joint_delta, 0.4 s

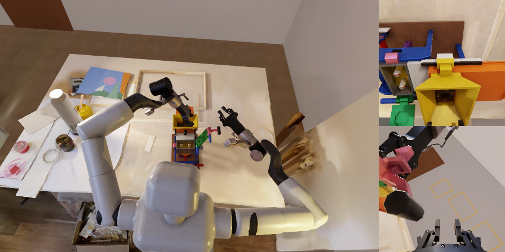R joints 39 75 -49 -110 9 -23 -13, 497 -173 297, 66 70 28, 12 -47 88, 24. L joints -124 19 114 -70 106 -43 61, 477 -26 245, 4 -49 -87, 100 9 0, 46. Camera -195 -36 1152, 57 1 -82, 6 -100 3

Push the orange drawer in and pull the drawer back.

R500500500500500500500501 L470479503543510493550501
